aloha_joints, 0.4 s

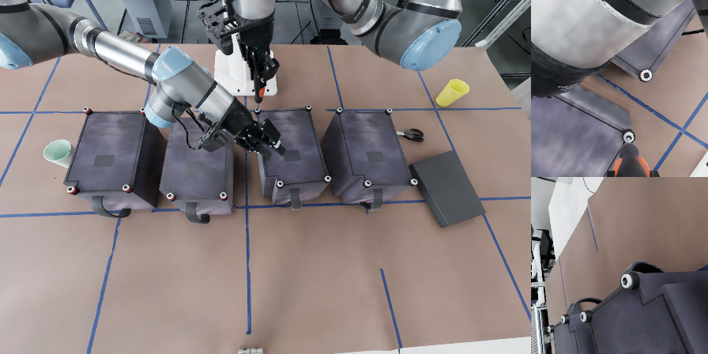R joints 30 -48 81 -28 99 108, 511 73 194, 35 71 -61, -27 -55 -79, 56. L joints -28 -147 -112 -51 -109 -11, 344 36 286, -2 6 -100, -85 -53 -1, 33. Camera 807 9 705, -40 7 -91, 6 100 5
[-0.490, -2.557, -1.959, -0.884, -1.907, -0.196, 0.37, 0.532, -0.845, 1.409, -0.496, 1.732, 1.886, 0.63]

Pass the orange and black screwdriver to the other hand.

[-0.502, -2.203, -2.192, -1.388, -1.597, -0.812, 0.11, 0.683, -0.676, 1.528, -1.120, 2.161, 1.797, 0.64]
